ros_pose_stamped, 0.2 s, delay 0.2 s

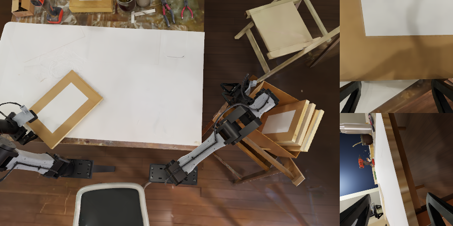R 394 -447 37, 58 74 -34, -21 -27 -94, 76. L 160 443 20, 9 -10 -99, -63 -78 2, 98. Camera 20 -223 1039, 24 2 -97, 6 -100 -1
right_pose: {position: {x: 0.3936, y: -0.4466, z: 0.0368}, orientation: {x: -0.775, y: 0.268, z: -0.186, w: 0.542}}
right_gripper: {position: 0.0755}
left_pose: {position: {x: 0.1596, y: 0.4427, z: 0.0204}, orientation: {x: 0.940, y: -0.334, z: 0.061, w: 0.030}}
left_gripper: {position: 0.0978}

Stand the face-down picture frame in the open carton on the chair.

right_pose: {position: {x: 0.3937, y: -0.4466, z: 0.0366}, orientation: {x: -0.775, y: 0.268, z: -0.186, w: 0.541}}
right_gripper: {position: 0.0766}
left_pose: {position: {x: 0.2057, y: 0.4267, z: 0.0246}, orientation: {x: 0.929, y: -0.363, z: 0.067, w: 0.028}}
left_gripper: {position: 0.0982}
